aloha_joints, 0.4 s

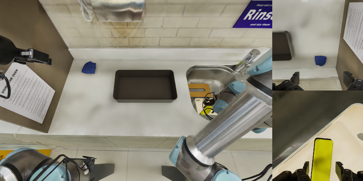R joints 48 -55 129 -164 -90 -2, 421 -505 49, 0 0 -100, 64 77 0, 57. L joints 71 -127 113 -103 -82 -16, 374 358 590, 47 -1 -88, 2 100 0, 87. Camera 77 -1 932, 48 3 -88, 3 -100 -1
[1.245, -2.208, 1.971, -1.804, -1.429, -0.275, 0.99, 0.840, -0.960, 2.260, -2.871, -1.572, -0.032, 0.65]

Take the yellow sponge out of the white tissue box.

[1.245, -2.208, 1.971, -1.804, -1.429, -0.275, 1.00, 0.839, -0.923, 2.254, -2.904, -1.571, -0.032, 0.66]
